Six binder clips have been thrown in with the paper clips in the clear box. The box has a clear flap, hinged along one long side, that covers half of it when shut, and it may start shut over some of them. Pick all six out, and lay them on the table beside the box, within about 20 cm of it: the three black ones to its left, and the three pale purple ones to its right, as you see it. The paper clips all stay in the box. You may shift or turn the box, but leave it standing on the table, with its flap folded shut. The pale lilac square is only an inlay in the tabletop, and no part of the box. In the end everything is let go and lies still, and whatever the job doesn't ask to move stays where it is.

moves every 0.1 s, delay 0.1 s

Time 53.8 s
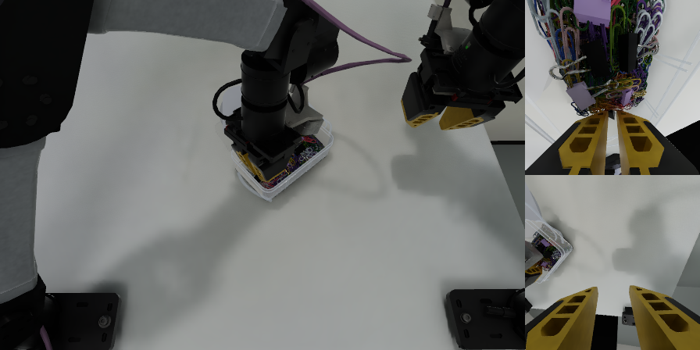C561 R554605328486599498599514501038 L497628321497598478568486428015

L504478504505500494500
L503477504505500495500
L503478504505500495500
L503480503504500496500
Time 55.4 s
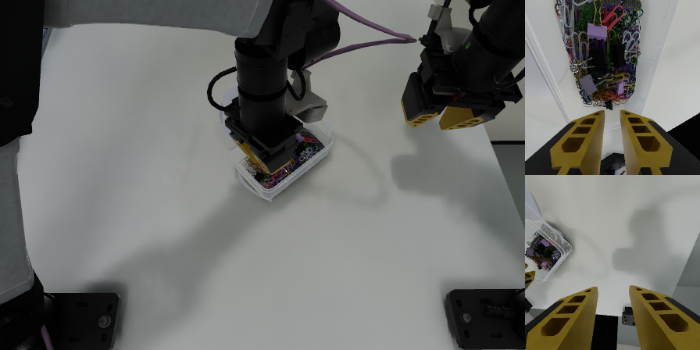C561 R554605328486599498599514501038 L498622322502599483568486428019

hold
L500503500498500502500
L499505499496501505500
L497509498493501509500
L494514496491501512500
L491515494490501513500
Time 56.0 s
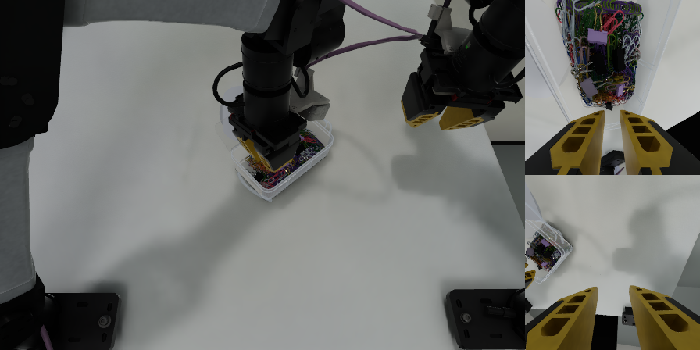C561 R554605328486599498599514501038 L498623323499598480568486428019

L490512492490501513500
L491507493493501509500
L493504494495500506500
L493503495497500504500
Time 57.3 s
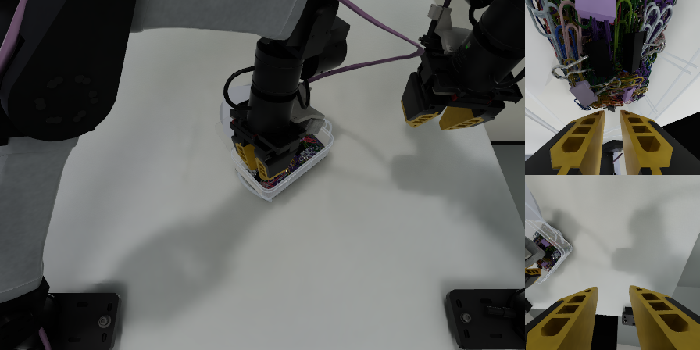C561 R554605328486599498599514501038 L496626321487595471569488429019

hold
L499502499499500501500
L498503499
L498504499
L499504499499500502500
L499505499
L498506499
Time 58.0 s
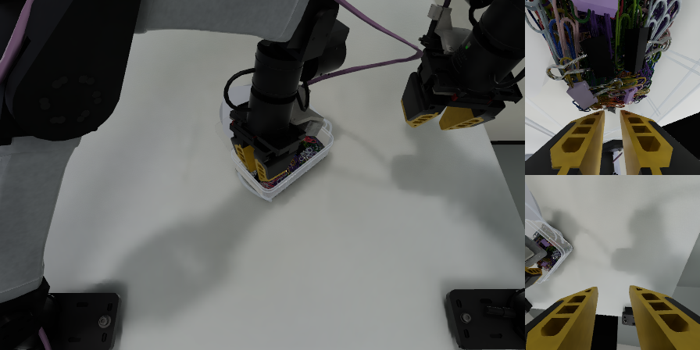C561 R554605328486599498599514501038 L495627320486594470570488429019

L499504500499500501500
L500504500
L500504499
L500503500
L500503500
L500503500
L500503500
L500503500
L500503500
L500503500
L500503500
L500503500
L500503500
L500502500
L500502500500500500495
L501502500500500500495
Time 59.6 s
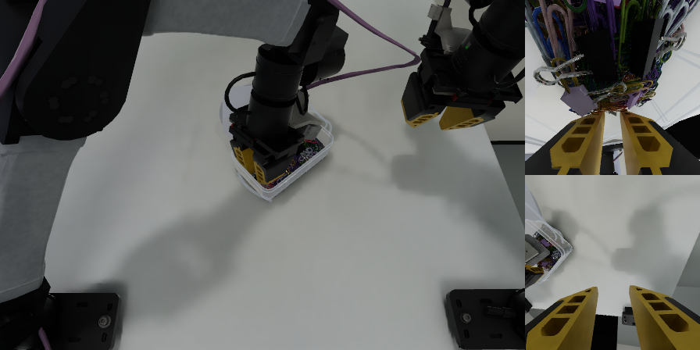C561 R554605328486599498599514501038 L495628320484594469570489429019

L501502500
L502502500
L502502500
L502502499
L502502499
L502502499
L502502499
L502502500
L502502500
L502502500
L502502499499500499495
L502502499499500499495
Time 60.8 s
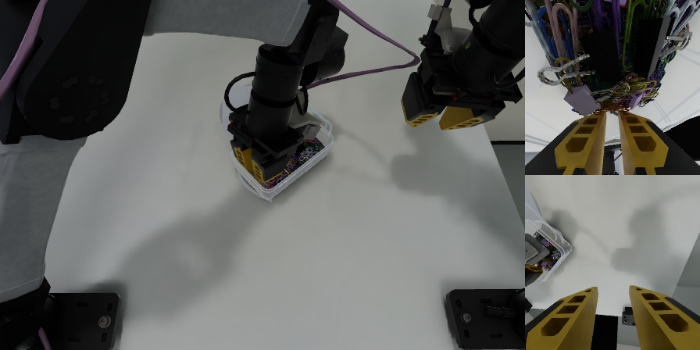C561 R554605328486599498599514501038 L494628320483594470570489429015

L502502499
L502503500
L502502500
L502502500
L502502500
L502503500
L502503500
L502502500
L502503500
L502503500
L502503500
L502503500
L501503500
L501502500
L502501501
L502501501
L503500501501500499500
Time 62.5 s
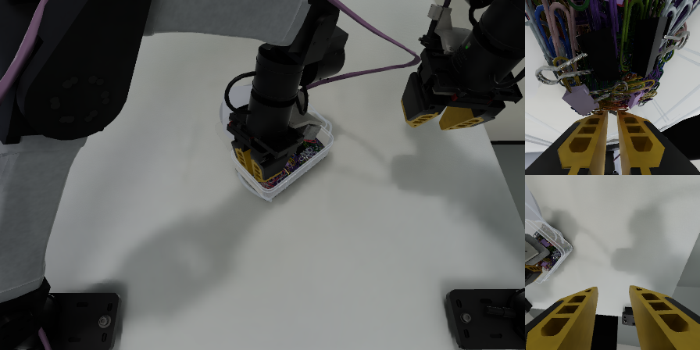C561 R554605328486599498599514501038 L494628320484594469570489429011

L503499501
L503497501502500498500
L503496502502500497500
L504493503502500497500
L505491503503500496500
L505488503503500495500
L506485504504500494500
L506486504504500495500
L506486504504500495500
L506486504504500495500
L506486504504500495500
L506486504504500495500
L505487503504500495500
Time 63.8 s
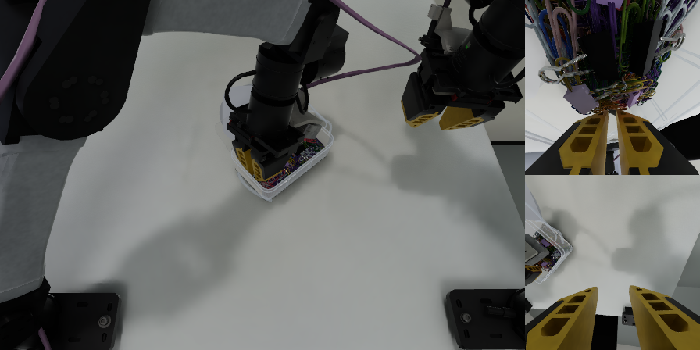C561 R554605328486599498599514501038 L495628321485594470569489429010

L503489501502500497500
L500494500
L499499498
L499501498
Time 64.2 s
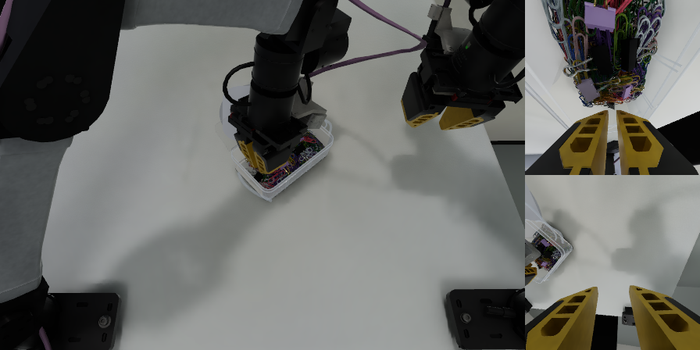C561 R554605328486599498599514501038 L496625322488596473569488429010

L499501498
L499501498
L499501498
L499501498
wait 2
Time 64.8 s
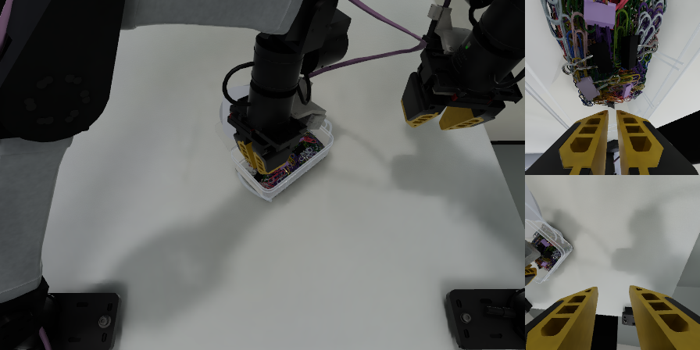C561 R554605328486599498599514501038 L496624321488595473569488429010

hold
hold
L500494500
L501487500
L501481499501493498540
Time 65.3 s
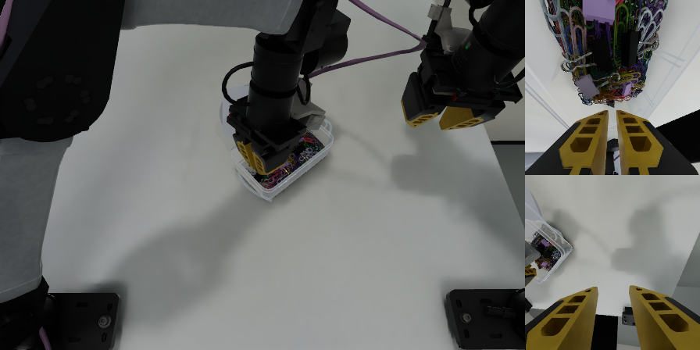C561 R554605328486599498599514501038 L496624321487595472569488429010

L501477499503485497540
L500480497507467495527
L500483497510452493507
L502489498512441491500
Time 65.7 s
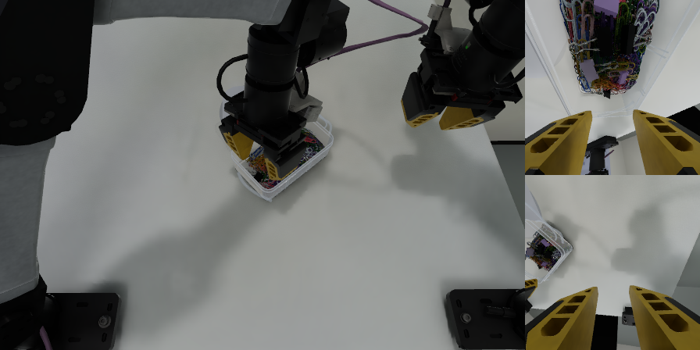C561 R554605328486599498599514501038 L495620319492596473579489440054

L507493505514434489500
L511496509515430487500
L513496512516428486500
L514495514516429486500
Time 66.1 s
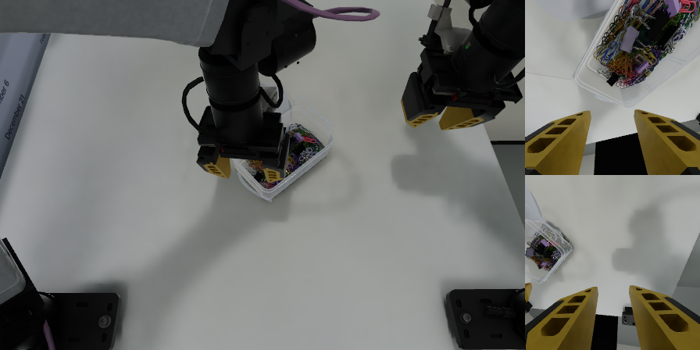C561 R554605328486599498599514501038 L493618314510598484599488493055

L514495516517429486500
L513496516515438489500
L510497516514446490500
L506506517509462496500
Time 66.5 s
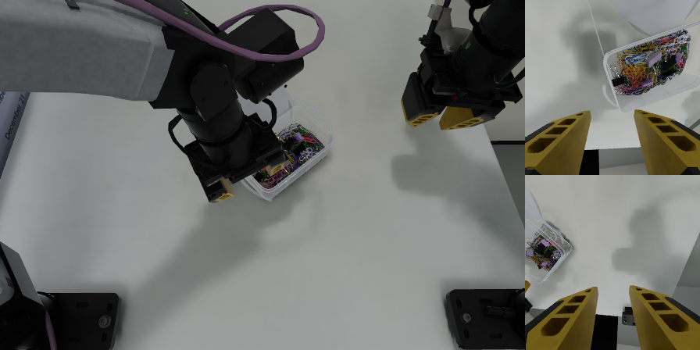C561 R554605328486599498599514501038 L494619313520598505585480549055

L502515515505475501500
L500519513502486503500
L498523510501491505500
L500514509502495503500
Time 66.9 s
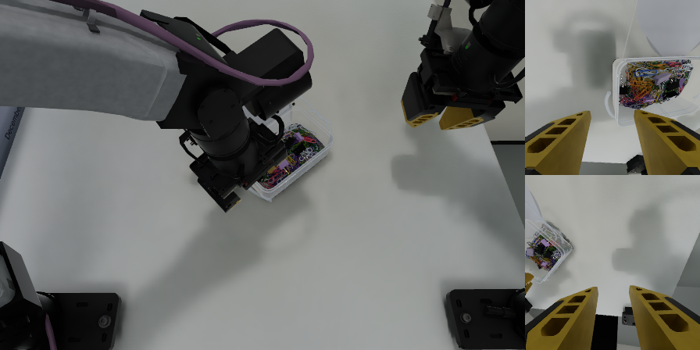C561 R554605328486599498599514501038 L494623314516598510572481566055

L501506509504496501500
L502501510505497500500
L502500509505497499500
L502500509504497499500
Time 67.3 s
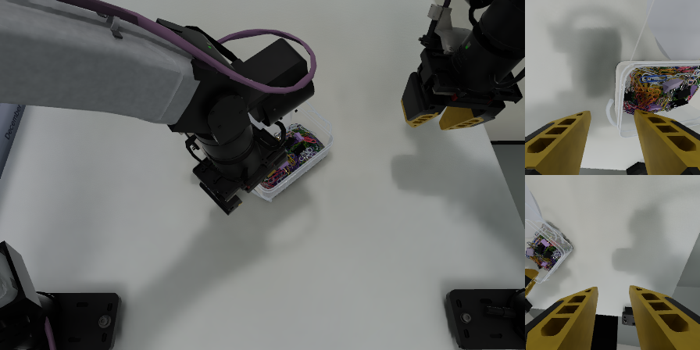C561 R554605328486599498599514501038 L494626315514598510571483568055

L502500509504498499500
L501500507504498500500
L500501505
L499501503
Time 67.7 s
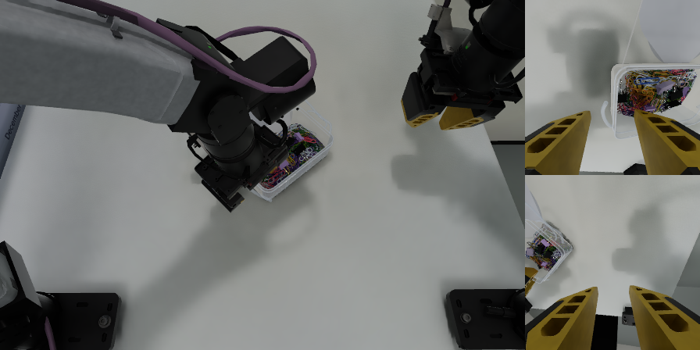C561 R554605328486599498599514501038 L495625317515598513570480568055

hold
L499502499
L499502499
L499502498
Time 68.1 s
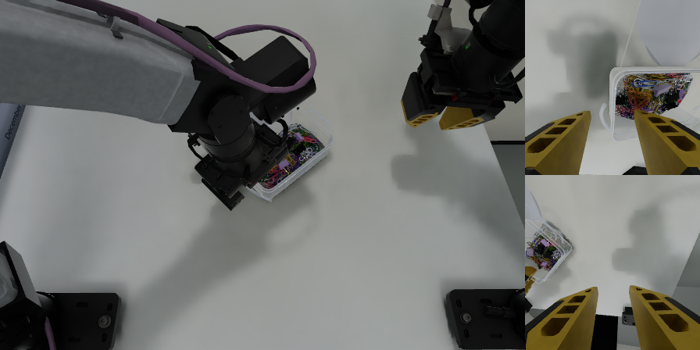C561 R554605328486599498599514501038 L494625317514598514570480569055

hold
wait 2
L499502498
L499504498498500501500
L499505498
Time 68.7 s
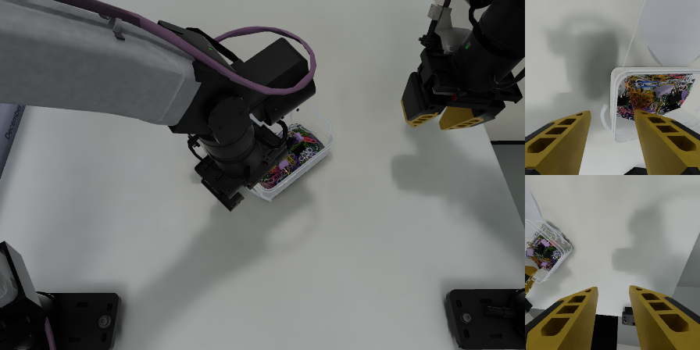C561 R554605328486599498599514501038 L494626317514598514570480569055

L499506499498500502500
L499505499
L499505499498500501500
L499505499498500501500
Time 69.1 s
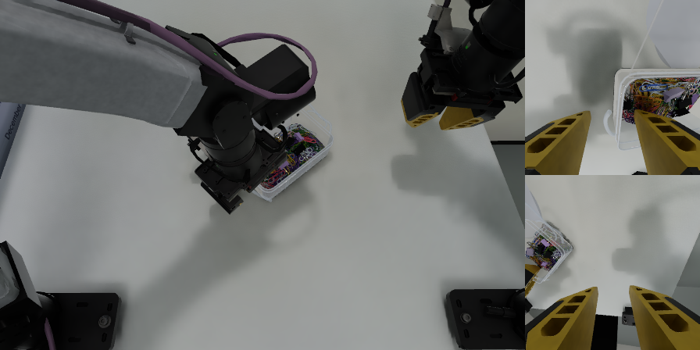C561 R554605328486599498599514501038 L494628317512598513570483569055

L499506499
L499504499
hold
hold
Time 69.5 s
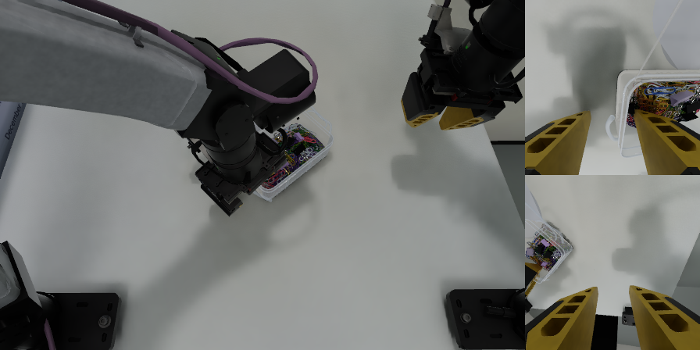C561 R554605328486599498599514501038 L493630316511599512570484569055

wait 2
L499500498
L499499497
L498498497
L498497497
L497496497
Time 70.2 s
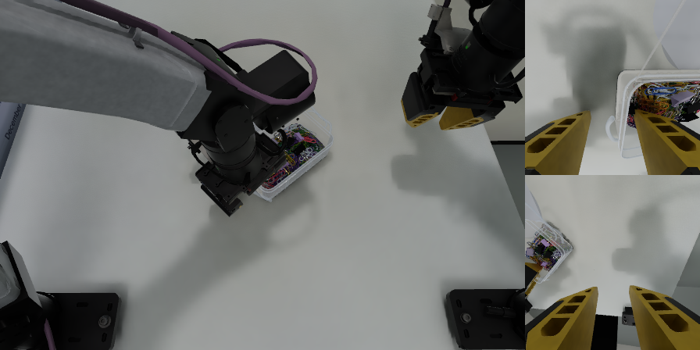C561 R554605328486599498599514501038 L493630316511599512570484569055

L497495496
L497494496
L496492495
L495492495
L495491495
L495491495
L494492495
L494492494
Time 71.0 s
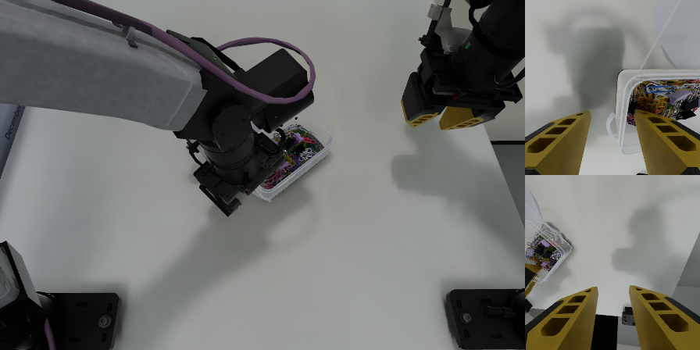C561 R554605328486599498599514501038 L493629316511599512570483569055

L494493495
L495494495
L495495496
L496495496
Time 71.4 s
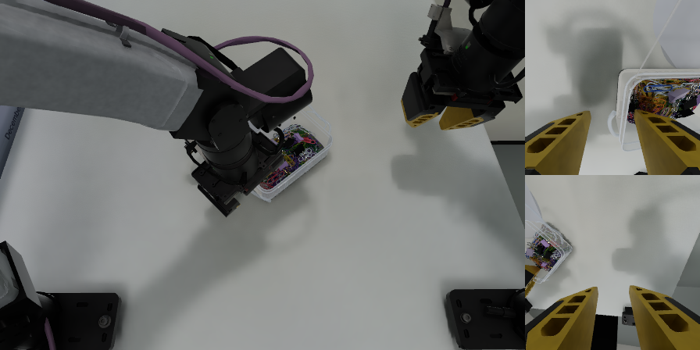C561 R554605328486599498599514501038 L493628316511599512570483569055

L496495496
L496496496
L498497498
L501498500
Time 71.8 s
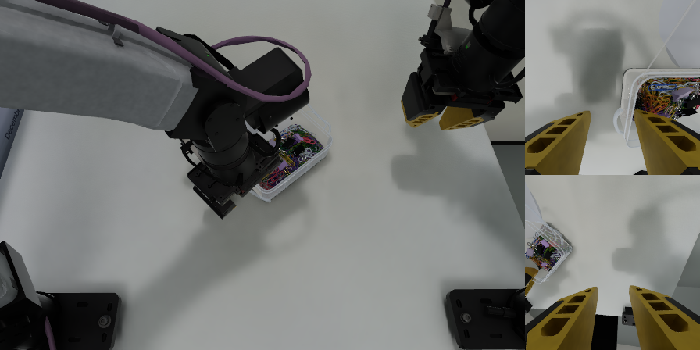C561 R554605328486599498599514501038 L491627314510599511570485569055

L503498502
L503499502
L503499502
L503499502
L503499502
L503499502
L502499502
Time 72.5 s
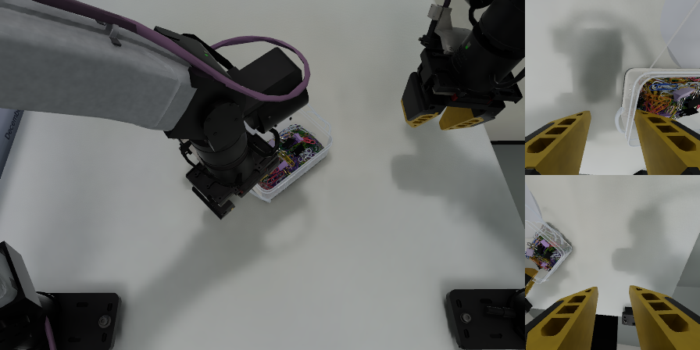C561 R554605328486599498599514501038 L491627314510599511570485570055

L502499501
hold
hold
hold
R494501500498503500524 L501499501
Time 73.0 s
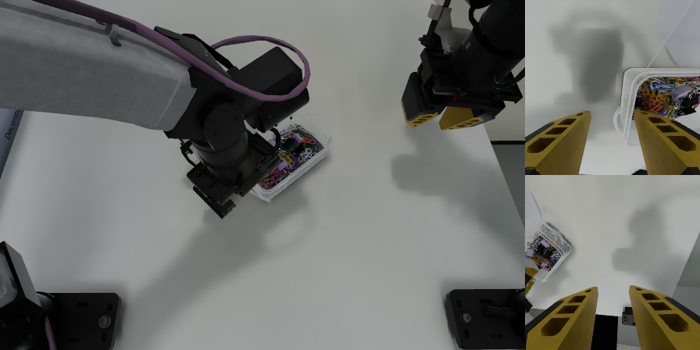C561 R554605328486599498599514501038 L491627314511599511570485570055

R489502502496506500524 L502498502
R473504505491514501512 L504498503
R459505508486522503500 L505497505500500499500
R441507510480533504500 L507497506
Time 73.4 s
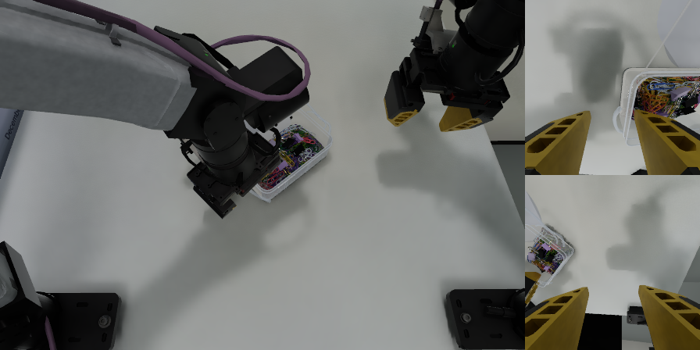C561 R549607329487599494599513495062 L492627315511599511570484569055

R432508509475541505500 L507499507
R427509507472546505500 L506501505
R427509505470549505500 L503504503
R440510500472545504500 L501506501
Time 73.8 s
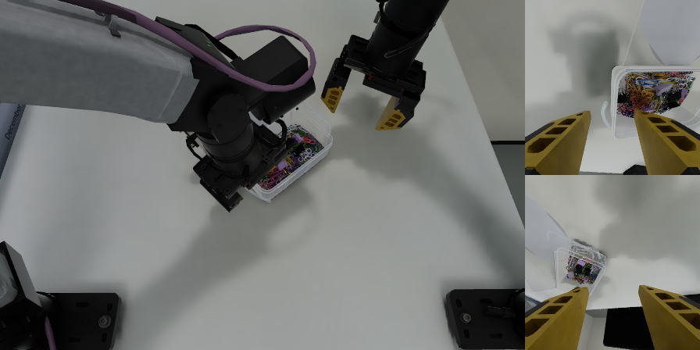C561 R528611334479596480591512459062 L494625316514598513570481569055

R451510498474540503500 L500506500
R464514495481528502500 L500505500
R469518497489517502500 L500505500
R477519497494509502500 L500505500
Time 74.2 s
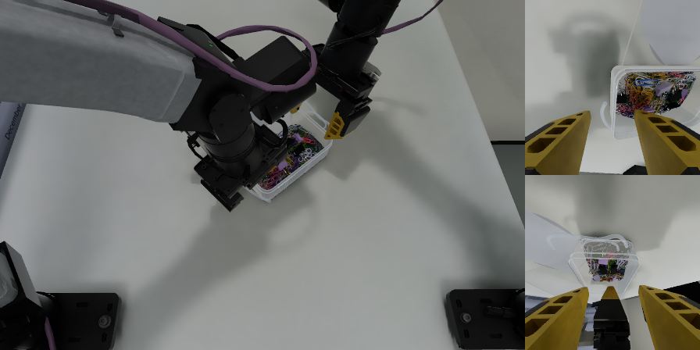C561 R514615334468590470571501429062 L494625316513598513570482569055

R483519497496505501500 L499505500
R491514497497503501500 L499503499
R496511495496502500500
R498508494496502500500
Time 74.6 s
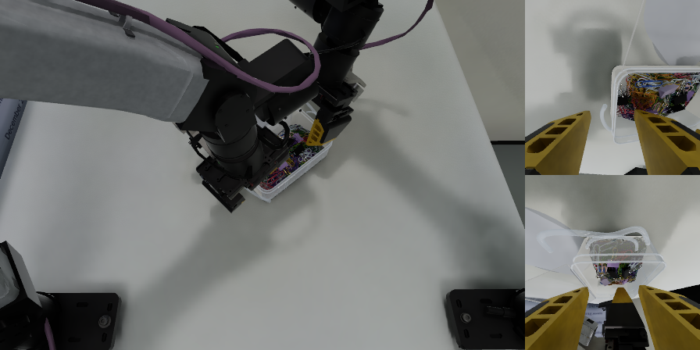C561 R510619335465589470567502426062 L494626316512599511570484569055

R498507494496501499500
R499507494496501499500
R499506493496501499500
R499505494497500499500
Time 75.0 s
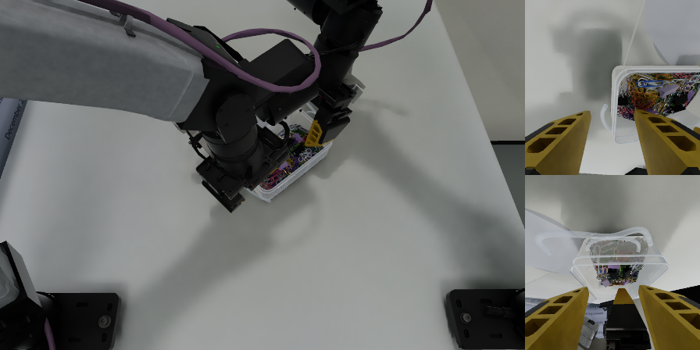C561 R509619335465589470567501425062 L494626316512599511570484569055

R499503495
R500502497
hold
hold
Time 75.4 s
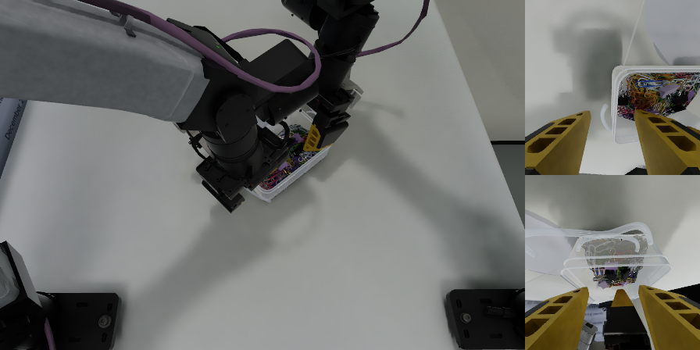C561 R509621333465588468567499425062 L494627316512599511570484569055

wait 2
R501501500 L499502501
R501503500 L498504501
R501504500 L498506501
R500505501 L497508501
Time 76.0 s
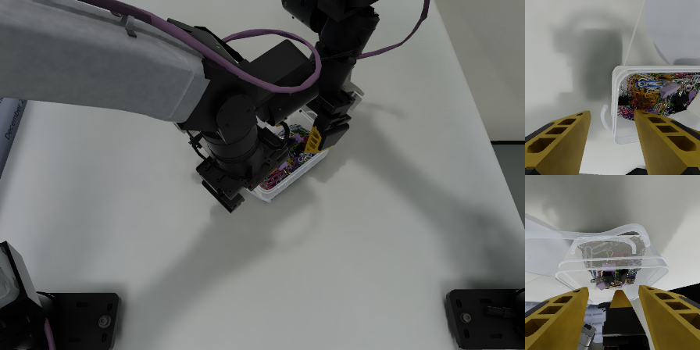C561 R509621333466588468567499425062 L494627316512599511571484569055

R500505502 L497509501
R500505502 L497510501
R500505502 L497510500
R500505503 L497510500
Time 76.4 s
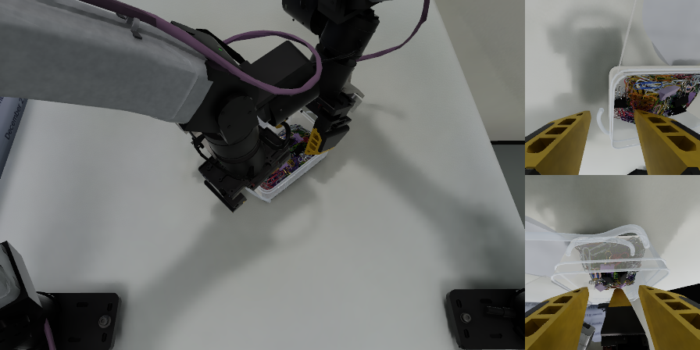C561 R509622333465588467567498425062 L495628317512599511571483569055

R500505503 L496509500
R500505503 L496509500
R500505503 L494508498
R500505503 L493509497
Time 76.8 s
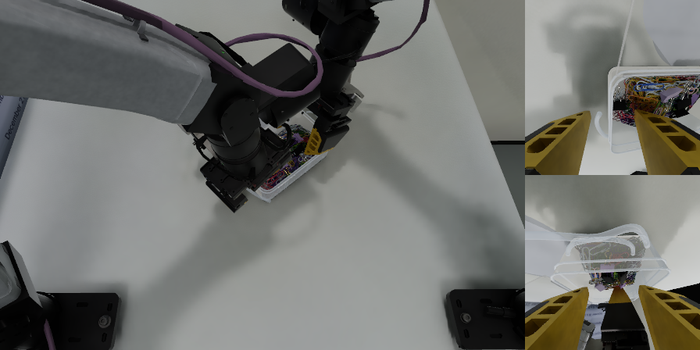C561 R509622332465588467567499425062 L495629317513599511571483569055

R500505502 L492509496
R500504502 L491509495
R501505502 L490509495
R501505502 L491509495
R501505502 L491509496
R501504502 L492508496
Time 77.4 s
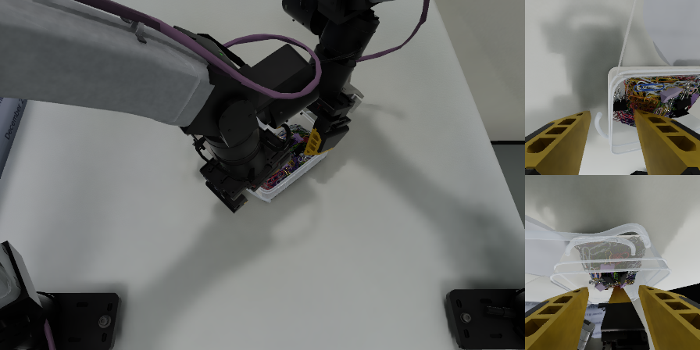C561 R509622332465588467567499425062 L495629317513598512571482569055

R501505502 L491508496
R501504502 L491508496
R501505502 L491508496
R501505502 L492509496
R501505502 L493506496500500500500
R501506502 L493503496
R501507502 L493502496
R502507502500500499500 L494500497500500499500
R502507502 L494500497
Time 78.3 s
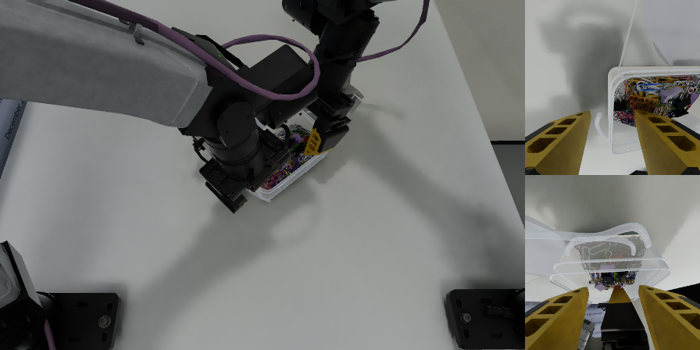C561 R509622332465588467567499425062 L495629317514598512571482568055

R502507501 L494500497
R501507502 L495500498
R501507502 L496500498
R501507502 L497499499
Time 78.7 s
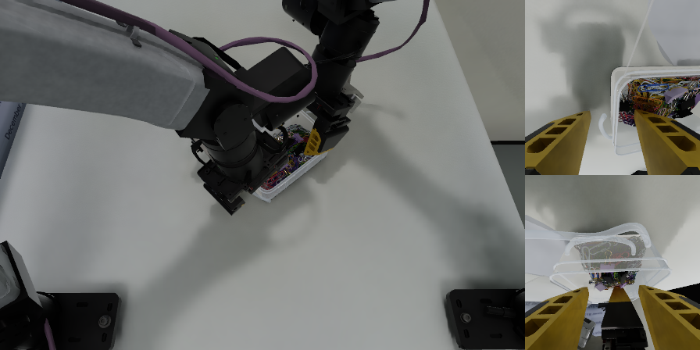C561 R509622332465588467567499425062 L494629316514598512571482568055

R501507502 L500497501
R501507503 L501497502
R501507502
R501507502
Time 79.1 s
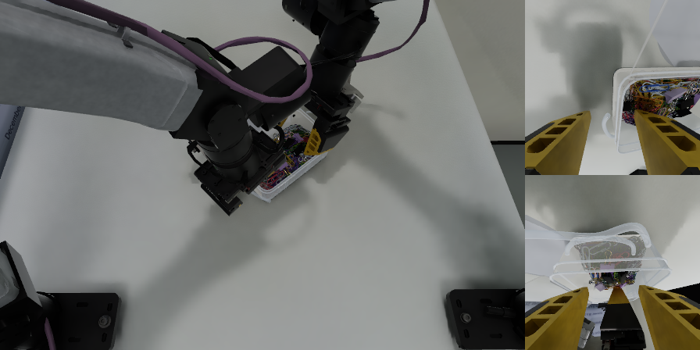C561 R509622332465588467567499425062 L494629316515598512570481568055

R501507503
R501507502
R501507502 L499502499500500501500
R501507503 L498503498499500502500
R501507503 L498504498
R501507502 L498505498
R501507503 L497506498498500503500
R501507503 L497507497498500503500
R501507502 L497508497498500503500
R501507503 L497509497498500503500
R501507503 L497509497498500503500
R501507502 L497509497498500503500
R501507503 L497509497498500503500
R501507503 L497508497498500503500
R501507503 L497507498498500503500
R501507503 L498503498
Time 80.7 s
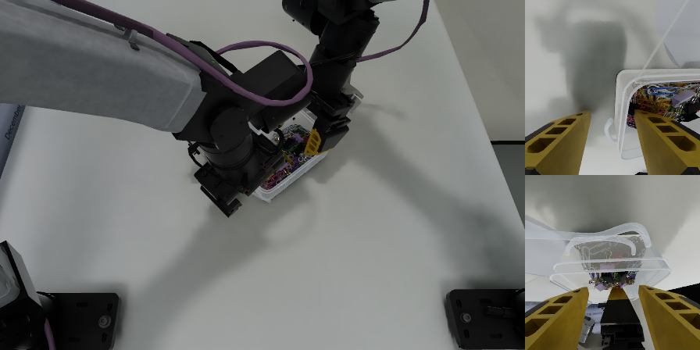C561 R509622332465588467567499425062 L493630316513599511571483569055

R501507503 L499501499
R501507503
R501507503
R501507503
R501507503 L495501496498500503500
R501507503 L490502493497500505500
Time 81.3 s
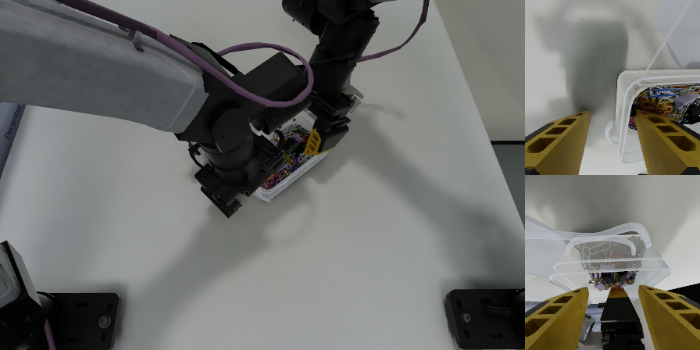C561 R509622332465588467567499425062 L493631316513599511571484569055

R501507502 L488502492497500505500
R501507503 L487502491496499506500
R502507503 L487500491496499506500
R502507502 L486499491496500506500
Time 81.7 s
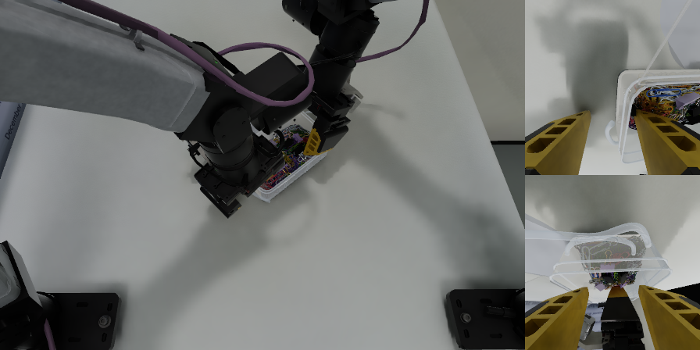C561 R509622332464587467567499425062 L493631316512599510571485569056

R502507502 L487498491497500505500
R503507503 L488496492497500504500
R504507503 L488495492498499504500
R504507502 L487494492498499504500
R504507502501500497500 L488494491498500504500
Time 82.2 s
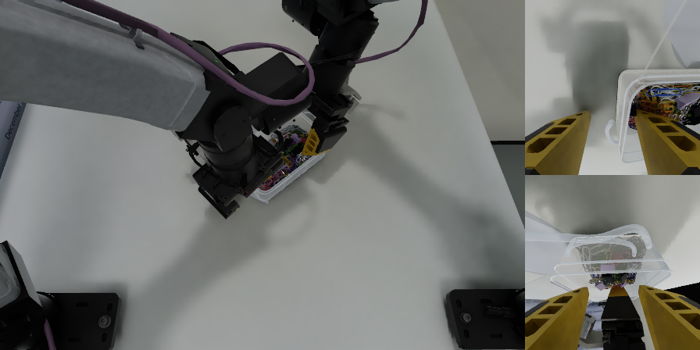C561 R508621332463587466566499425062 L492631315510599509571486569056

R504507502501500497500 L488494492498500503500
R504507503501500497500 L488494493498499503500
R505507503502500497500 L488494493498499503500
R505507503502500496500 L489494492498499503500
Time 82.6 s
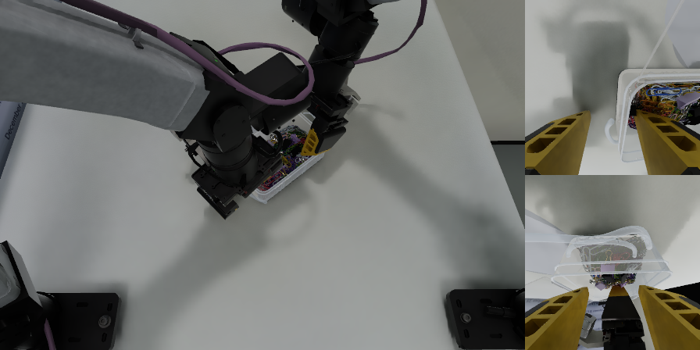C561 R508621332462586466566500425062 L492630315510599509571487569056

R505507503502500496500 L490495493498500503500
R506507503502500495500 L491499494498500503500
R507507503502500495500 L493502496498499503500
R507507503502500495500 L494503496498500503500
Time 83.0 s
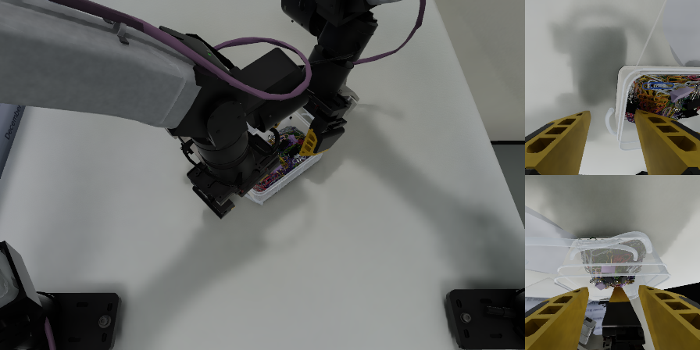C561 R507621332462586466567500425062 L491628314510599509571487569056

R507507503502500495500 L494503496
R508507503502500495500 L495503497
R508507503502500495500 L496503497
R508507503502500495500 L497503498
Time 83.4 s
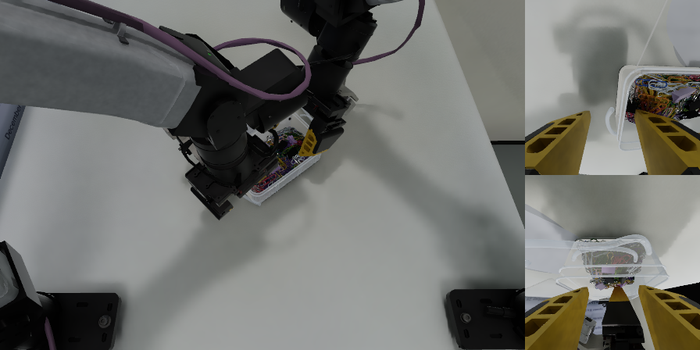C561 R507621332461586466567500426062 L490628314508599508571488569056

R508507503502500495500 L498503498
R508507503502500495500 L499502499
R508507503502500495500 L499502499
R508507503502500494500
